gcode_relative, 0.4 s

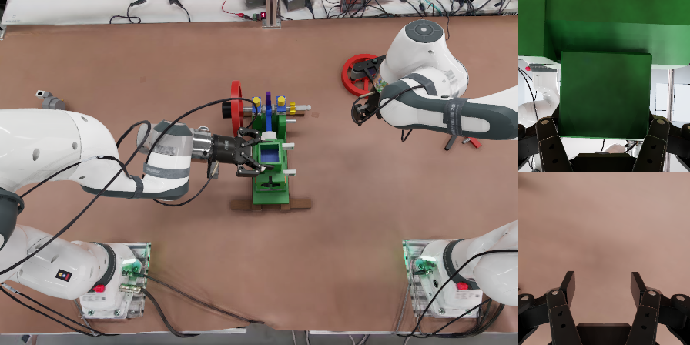R 408 -285 203, -1 0 -100, 33 -94 0, 60. L 290 13 221, 0 -94 -34, 100 1 -2, 69. Camera -47 30 1042, 33 2 -94, -1 -100 -3

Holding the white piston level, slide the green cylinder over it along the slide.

T1 G91 G1 X0.0 Y0.0 Z0.0 A0.0 B0.0 C0.0 S59.3
T2 G91 G1 X0.6 Y0.1 Z0.3 A0.0 B0.0 C0.0 S28.7
